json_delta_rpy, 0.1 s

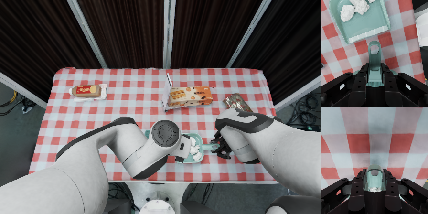R 353 -283 47, -3 38 -93, -100 -4 1, 30. L 331 -51 127, 9 0 -100, -96 28 -8, 20. Camera 188 -44 886, 39 1 -92, 3 -100 0

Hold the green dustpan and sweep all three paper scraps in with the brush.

{"right": {"position": {"x": 0.0, "y": 2.1, "z": -0.2}, "grip": 0.00}, "left": {"position": {"x": -1.3, "y": 9.1, "z": -8.3}, "rotation": {"roll": 3.5, "pitch": -0.6, "yaw": -1.3}, "grip": 0.00}}
